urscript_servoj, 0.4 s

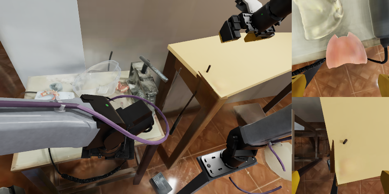R joints -13 78 98 -82 -6 -11, 280 -358 299, 47 -1 -88, -1 -100 0, 93. L joints -72 81 47 -47 -14 -56, 115 81 55, 28 -7 -96, -26 -97 -1, 80. Camera -105 123 549, 59 -32 -74, -31 -94 16
servoj([-0.2336, 1.3577, 1.7039, -1.4382, -0.1013, -0.1947]) # right
rq_move(0) # right
servoj([-1.2590, 1.4213, 0.8283, -0.8216, -0.2484, -0.9805]) # left
rq_move(34) # left

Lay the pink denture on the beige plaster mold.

servoj([-1.2673, 1.4271, 0.8273, -0.7963, -0.2887, -1.0029]) # left
